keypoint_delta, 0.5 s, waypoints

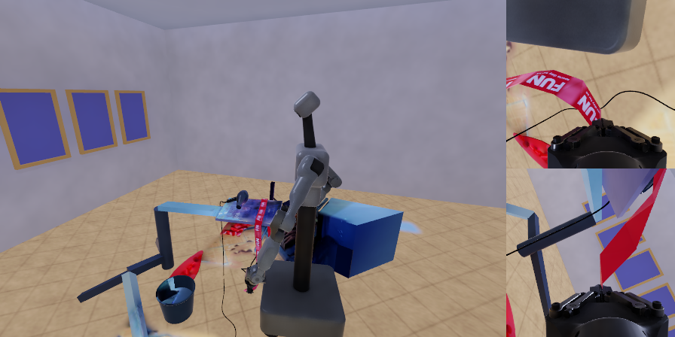R 102 919 1783, -100 2 8, 1 -92 39, 3. L -33 1217 1213, -15 88 46, -4 46 -89, 2. Camera 783, 0 30 95, 100 0 0

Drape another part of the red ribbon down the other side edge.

R499500498500495502500504499 L500500500500498504499502496
